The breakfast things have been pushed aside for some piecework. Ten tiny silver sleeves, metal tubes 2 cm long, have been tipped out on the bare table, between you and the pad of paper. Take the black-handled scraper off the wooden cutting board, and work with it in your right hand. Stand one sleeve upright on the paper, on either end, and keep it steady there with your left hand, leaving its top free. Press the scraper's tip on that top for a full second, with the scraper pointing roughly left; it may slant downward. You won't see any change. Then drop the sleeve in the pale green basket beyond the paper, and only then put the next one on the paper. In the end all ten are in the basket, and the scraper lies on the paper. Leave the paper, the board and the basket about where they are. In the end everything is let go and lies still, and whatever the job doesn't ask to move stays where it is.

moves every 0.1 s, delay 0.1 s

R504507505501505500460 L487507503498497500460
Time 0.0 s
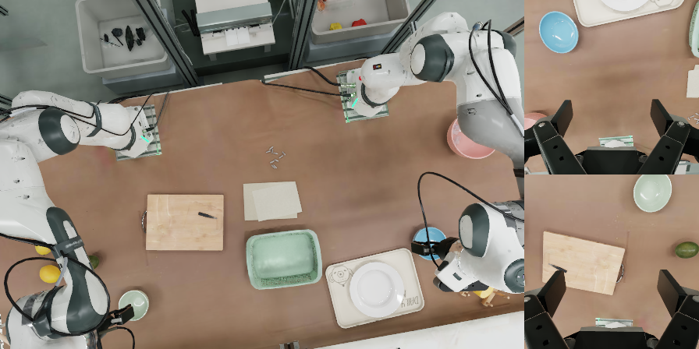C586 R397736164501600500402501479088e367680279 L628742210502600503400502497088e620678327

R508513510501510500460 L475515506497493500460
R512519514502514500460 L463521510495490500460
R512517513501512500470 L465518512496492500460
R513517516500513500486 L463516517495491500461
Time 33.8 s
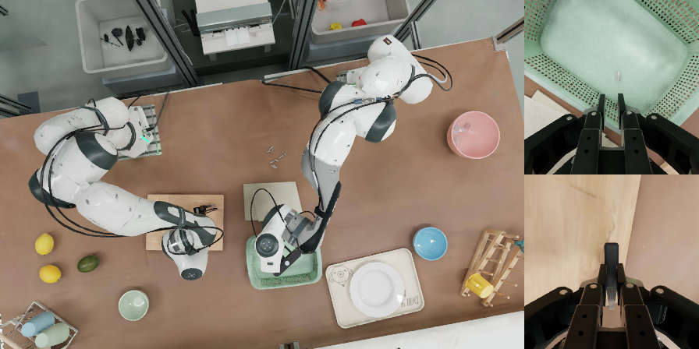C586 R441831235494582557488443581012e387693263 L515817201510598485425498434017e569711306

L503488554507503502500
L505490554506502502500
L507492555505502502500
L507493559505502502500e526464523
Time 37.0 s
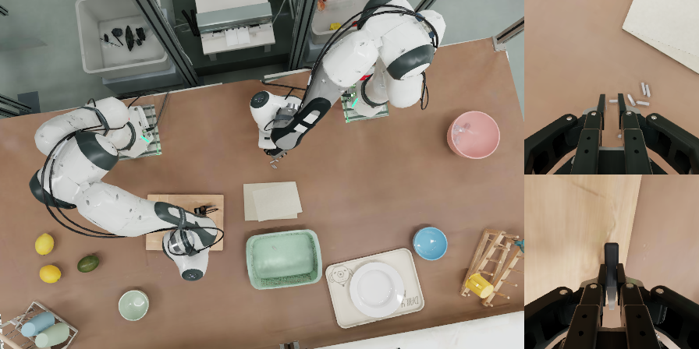C586 R441830235494582557488443581012e388693263 L526829293530586458417502444017e582684344

L493504505472502484500
L491503504471503484500
L490504502473503486500
L489504500475503488500e457534516
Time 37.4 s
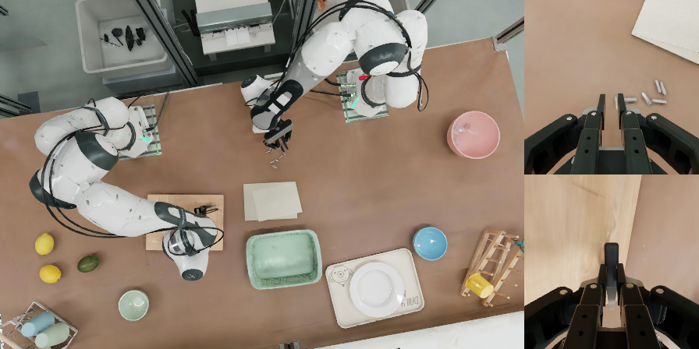C586 R441830235494582557488443581012e388693263 L527834298542569440416503445017e570691349

L488502498479503490500
L488497494483502493500
L488495491487502496500
L488492490489502499500
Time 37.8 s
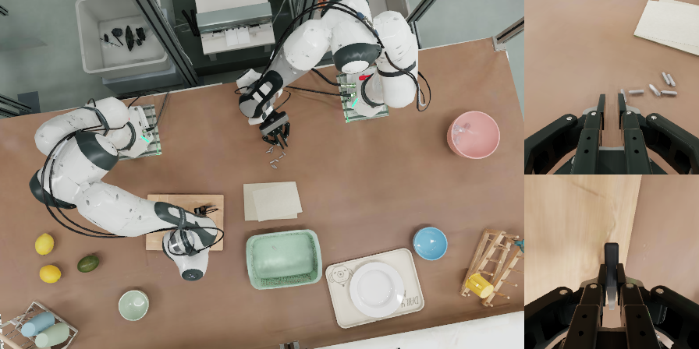C586 R441830235494582557488443581012e388693263 L527839300546557432416504446017e561698354

L489491490490502500500e493508510
L490491491491502500500e494507512
L489492493491502500500
L489493495493501500500
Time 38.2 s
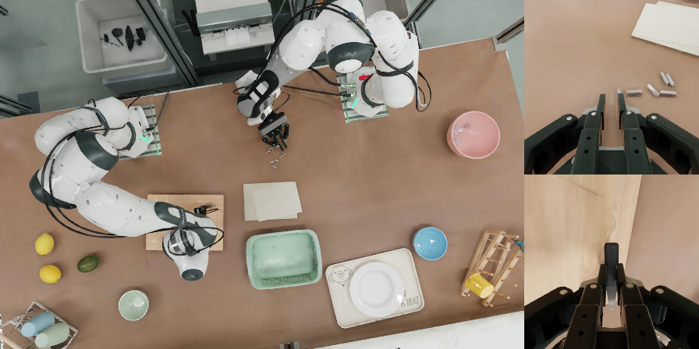C586 R441830235494582557488443581012e388693263 L527840299546553429415504447017e558702356

L490493497494500501500
L491492496495500501500
L493490495495499501500
L493489496495500501500
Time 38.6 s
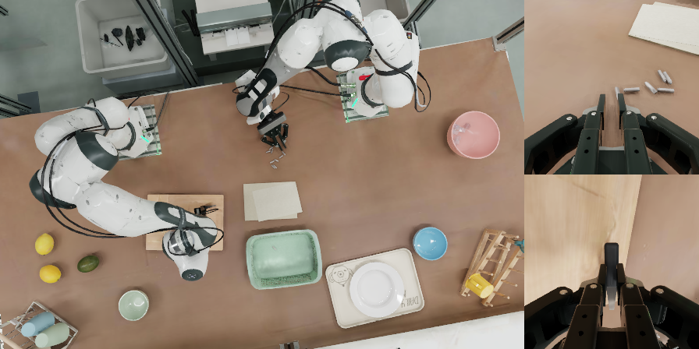C586 R441830235494582557488443581012e388693263 L526841299546553428415504448017e557703357

L493489496495500501500
L494490497495500501500
L496491497496500500500
L497494498
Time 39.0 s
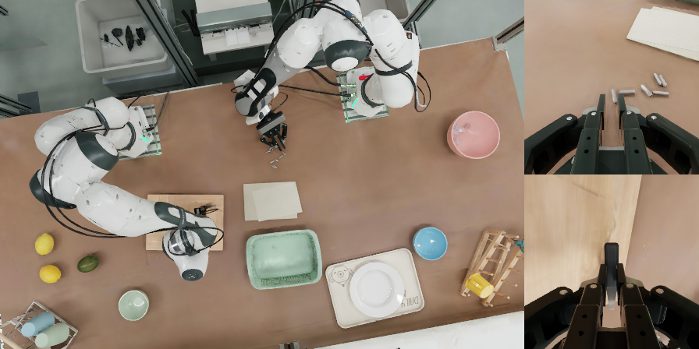C586 R441830235494582557488443581012e388693263 L525839298546551428415501447017e557703357

L498497499
hold
hold
hold
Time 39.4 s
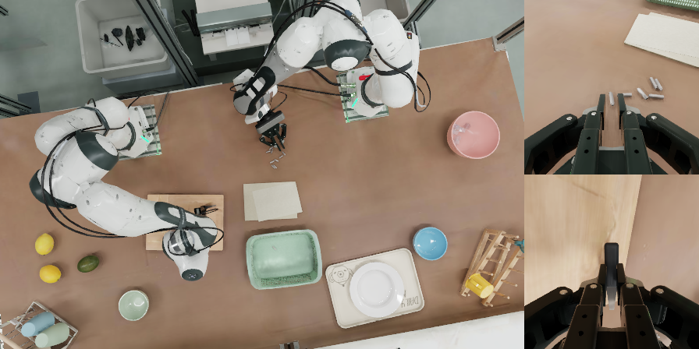C586 R441830235494582557488443581012e388693263 L524838298546550426415500447017e557703357

hold
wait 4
L504502495
L506504491
L507504491
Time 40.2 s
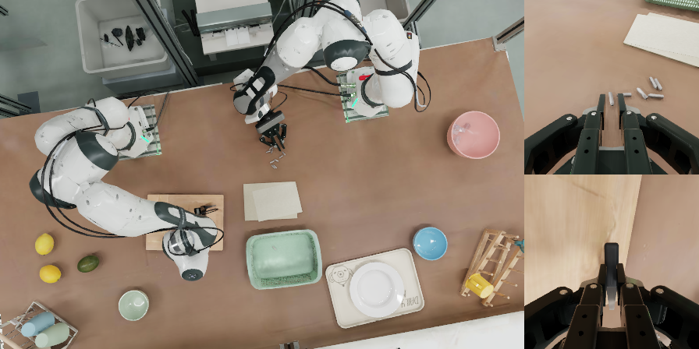C586 R441830235494582557488443581012e388693263 L524838297546549426415500447017e557703357

L509506490
L509506491e501500507
L509506492e501500509
L508506494
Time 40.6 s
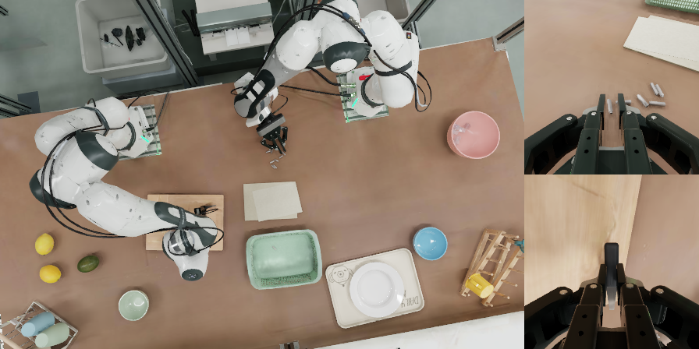C586 R441830235494582557488443581012e388693263 L526839294547548426415500447017e556704357

L507507498
L506508501
L505509502
L504508502e500503516
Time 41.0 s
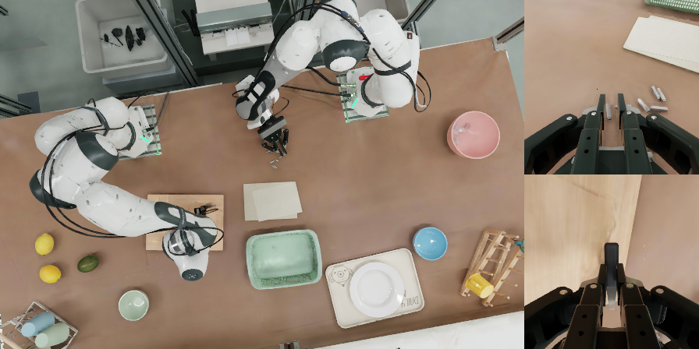C586 R441830235494582557488443581012e388693263 L527840293546548426415500447017e556705358

L504507502e500502516
L504505503
L505504506503499501500
L505504506504499501500
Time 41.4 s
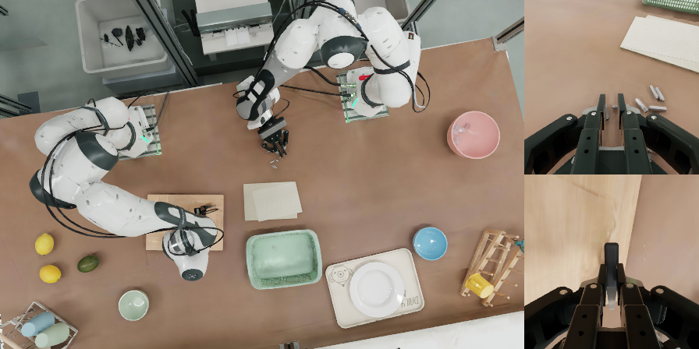C586 R441830235494582557488443581012e388693263 L526841292545547424414499449017e555706360

L506504506504498501500
L506503505504499500500
L505501504
L505500503
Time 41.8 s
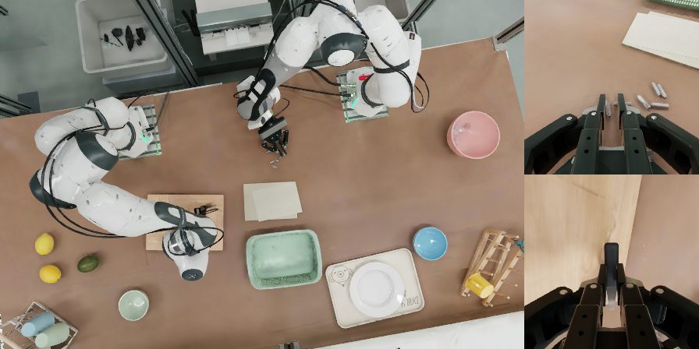C586 R441830235494582557488443581012e388693263 L527842293545549426415499448017e555706361

L503499501
L502499501
hold
hold
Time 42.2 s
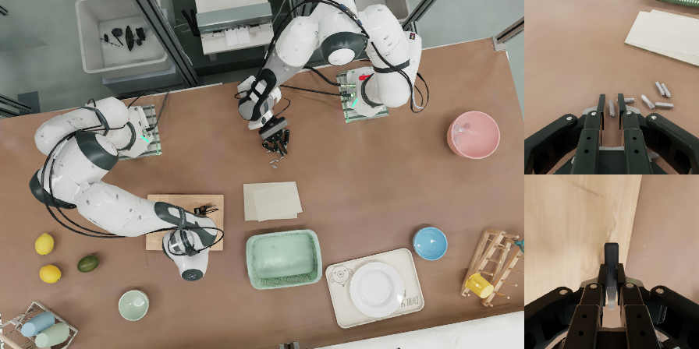C586 R441830235494582557488443581012e388693263 L527842293546550426415500448017e555706362

hold
hold
hold
hold
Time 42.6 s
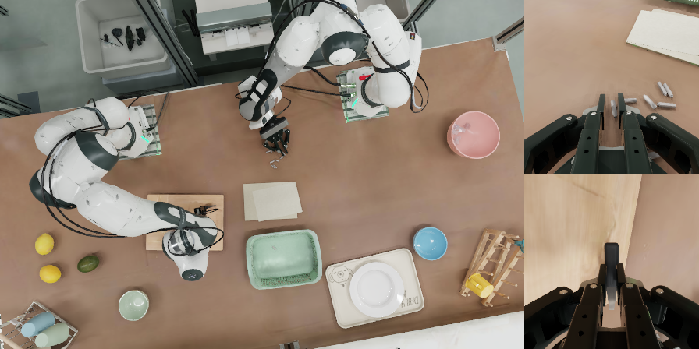C586 R441830235494582557488443581012e388693263 L528842293546550426415501448017e556705362

hold
L499501500
L499502500
L499502500499500500484
L499502500499500500484e498503504
L499502500499500500486
L499502500
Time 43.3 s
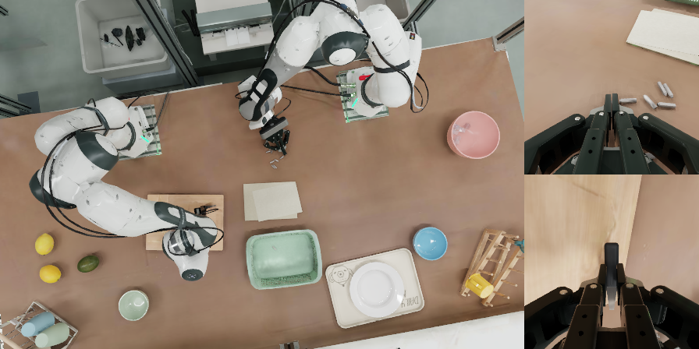C586 R441830235494582557488443581012e388693263 L528842293546550426415501448004e556705362

L499502500
L499502500
L499502500
L499502499
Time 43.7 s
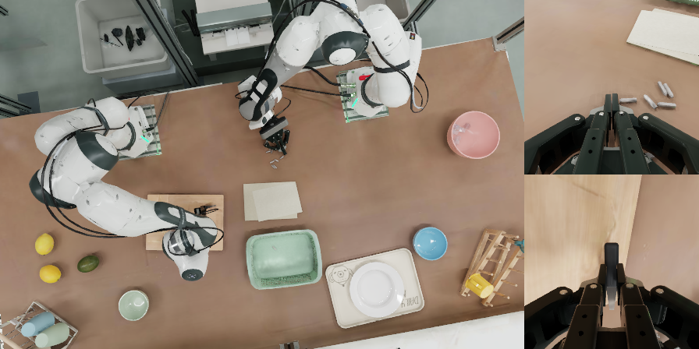C586 R441830235494582557488443581012e388693263 L528842294546550427415500447004e556705362

L499502498
L499502498
L499494498503497502497
L500487498506494504497
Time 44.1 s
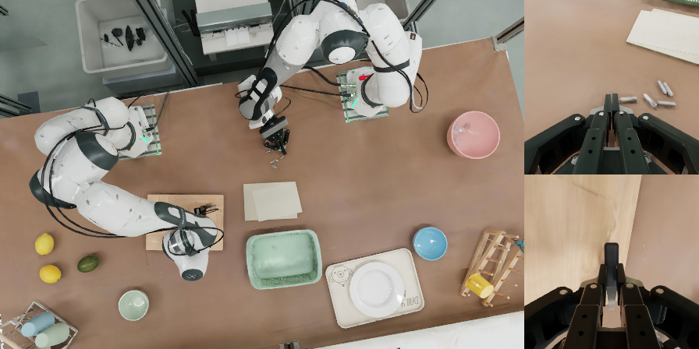C586 R441830235494582557488443581012e388693263 L528842294546550426415500447004e556705362

L498481494511490508497
L496476491515487511497
L490473480518485514497e529466466
L486472470520484516497e529468461
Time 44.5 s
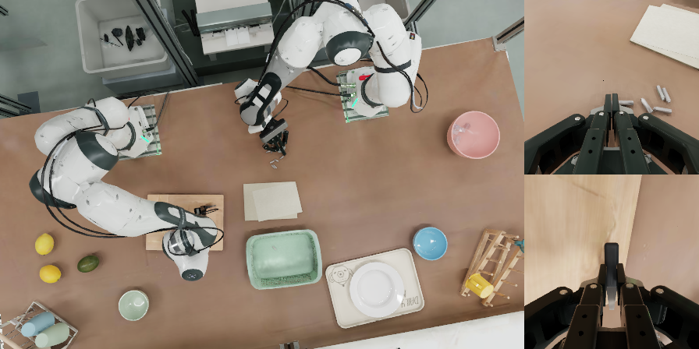C586 R441830235494582557488443581012e388693263 L526840292549561438421500438004e559701358

L483473463519484517497
L480475460518484517497
L484482473512489512497
L482484473511490512497
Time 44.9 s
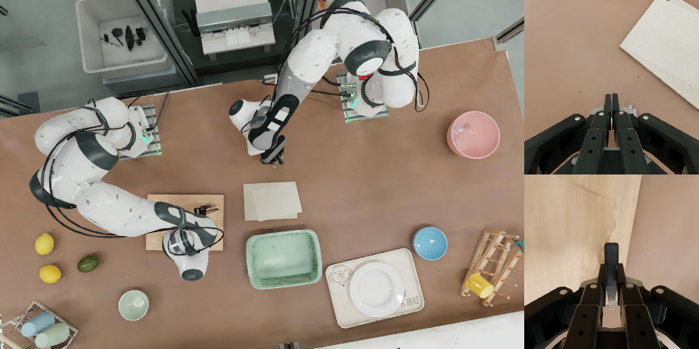C586 R441830235494582557488443581012e388693263 L522834279546578459433500426004e564696348

L479485475511489513497
L476485471512487516497
L475483465512485518497
L477483464512485519497
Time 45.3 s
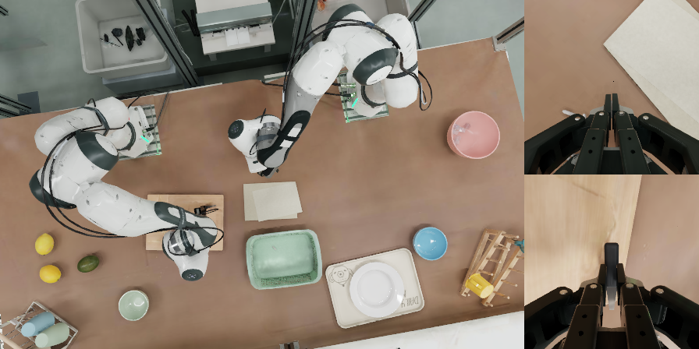C586 R441830235494582557488443581012e388693263 L516832271538589473444499417004e566695340

L478485466512485519497
L479487471512485520497
L480489474511486520497
L481491477510486521497
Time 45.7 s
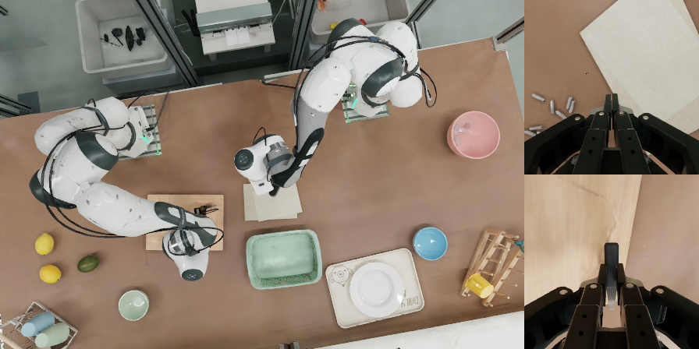C586 R441830235494582557488443581012e388693263 L511830260522597489459499409004e569695332

L481493478509486521497
L482494480508486522497
L482495481507486522497
L483496482506486522497
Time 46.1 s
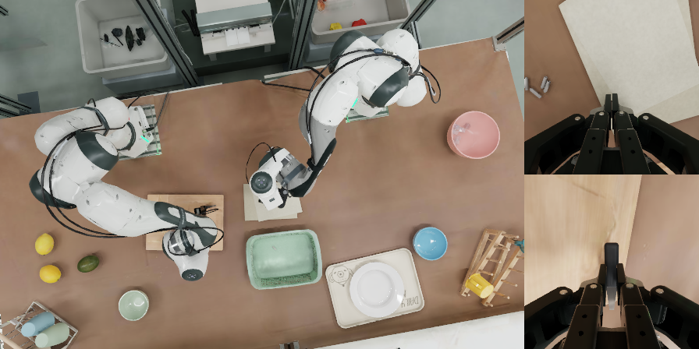C586 R441830235494582557488443581012e388693263 L506830253500600499474499403004e572695325

L484497483505486522497
R514500502 L487499486504487520497
R529501505 L488500488503489518497
R540502506 L489500490503490516497
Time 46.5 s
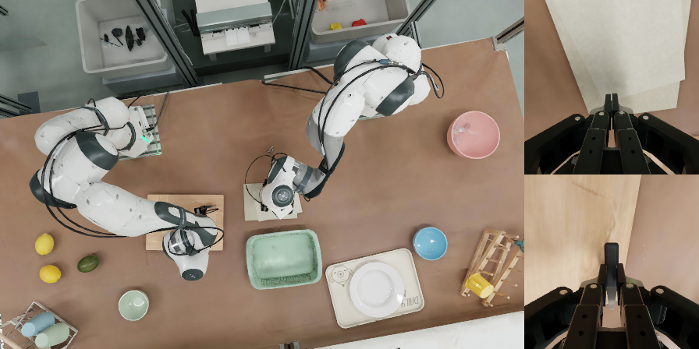C586 R442830236493582557488443581012e389693263 L502830247479598501490499401004e575695320

R551503506 L488501491502491515497
R556506506 L488503491501492515497
R555508504503501498490 L489503492501493514497
R555512504504502498490 L491508496501496509497
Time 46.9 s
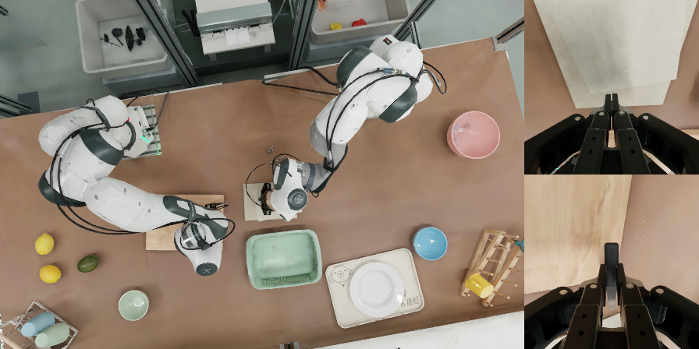C586 R455829238492584554487445583012e393695264 L500832243465594499501499400004e576697316

R555514504504502498490 L493511499501498505497
R546513503504502498490 L493508500501500503497
R544514503504502499490 L493505502500501503497
R540513503504502499490 L493502502500501503497
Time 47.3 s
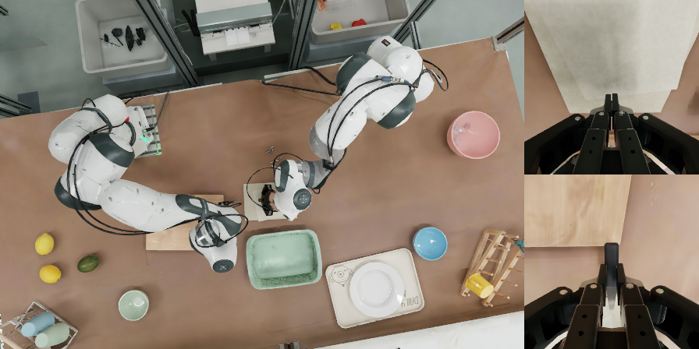C586 R465831240492584554487445583012e398699262 L501836243463593498503500400004e576698313

R537513502504502499490 L494500502500501503497
R528510501504502498490 L495501503501501503497
R520508500504502498490 L497502505501502503497
R514506499504502498490 L498503505501502503497
